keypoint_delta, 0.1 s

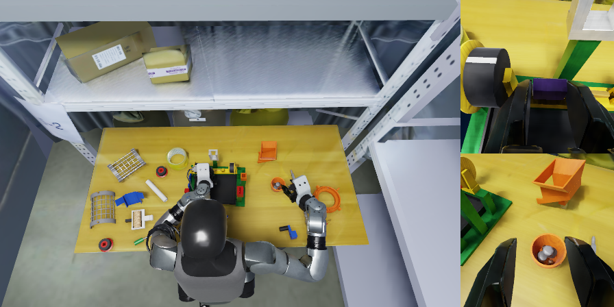R 244 940 358, -40 51 76, 89 3 45, 38. L -75 1027 455, 7 50 86, 99 -10 -2, 27. Camera 1116, 2 89 46, 100 -2 0

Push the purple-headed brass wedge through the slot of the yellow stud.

R500500500504500502496500498 L501493503474497503528492502
